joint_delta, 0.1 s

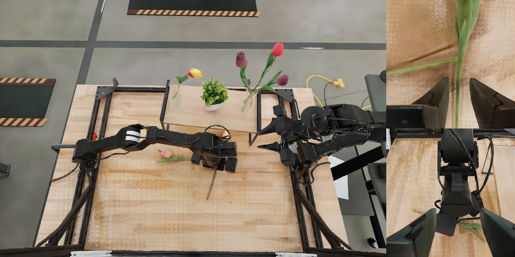R joints 10 47 63 -52 6 5, -19 -210 304, 0 81 -58, 100 0 0, 40. L joints -2 148 127 -54 5 -75, -31 -96 16, -9 -27 -96, -28 -92 28, 19. Camera -310 14 1014, 42 -1 -91, 1 -100 1

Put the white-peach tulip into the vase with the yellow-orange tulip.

R500500500500500500501 L500499496502499500481
